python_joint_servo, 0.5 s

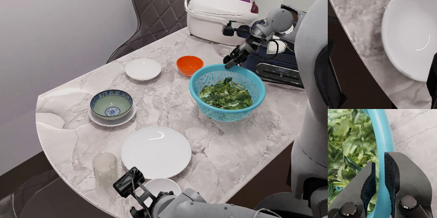R joints -109 -67 116 -124 -35 -16 68, 337 -302 132, 59 41 -70, 26 -91 -32, 7. L joints 96 -63 -109 -103 38 -35 -66, 375 341 96, 49 -45 -74, -43 -87 24, 71. Camera 158 802 875, 27 -70 -66, -93 -37 0
right.servo_j([-1.908, -1.165, 2.018, -2.166, -0.612, -0.277, 1.182])
right.gripper.move(0.007)
left.servo_j([1.676, -1.105, -1.906, -1.790, 0.657, -0.611, -1.156])
left.gripper.move(0.071)

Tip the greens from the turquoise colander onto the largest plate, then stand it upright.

right.servo_j([-1.652, -1.143, 1.657, -2.239, -1.016, -0.058, 1.133])
right.gripper.move(0.000)
left.gripper.move(0.072)
